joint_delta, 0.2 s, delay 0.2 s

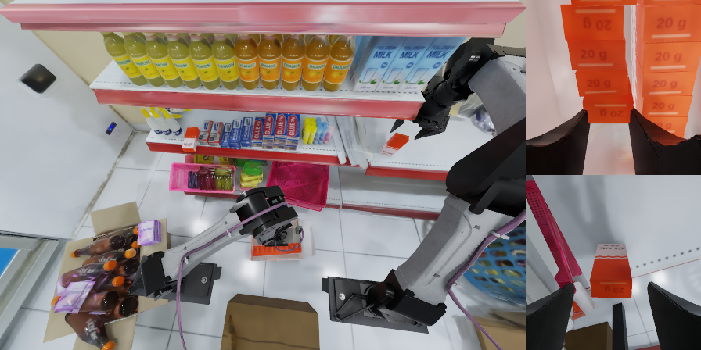R joints -16 134 127 -63 1 4, 485 -406 521, 33 -11 -94, -33 -94 0, 71. L joints -56 166 62 32 9 27, 167 3 106, 4 -33 -94, -99 -10 0, 36. Camera 58 4 976, 45 8 -89, 10 -99 -4

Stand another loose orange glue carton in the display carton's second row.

R500505459535501505501 L488512515501491487493
